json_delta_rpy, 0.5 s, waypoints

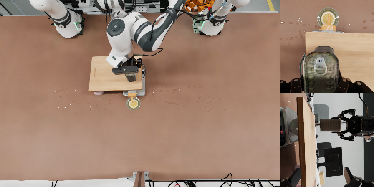R 224 -146 160, 100 0 4, -4 -7 100, 85. L 429 -46 213, -1 7 -100, 2 -100 -7, 57. Camera 853 25 1063, -32 -2 -95, 0 100 -2

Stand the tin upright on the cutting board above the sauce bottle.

{"right": {"position": {"x": 0.0, "y": -0.2, "z": 0.0}, "rotation": {"roll": 0.0, "pitch": 0.0, "yaw": -0.1}}, "left": {"position": {"x": -1.4, "y": 2.7, "z": -30.7}, "rotation": {"roll": 0.1, "pitch": 0.0, "yaw": 0.1}, "grip": 0.20}}
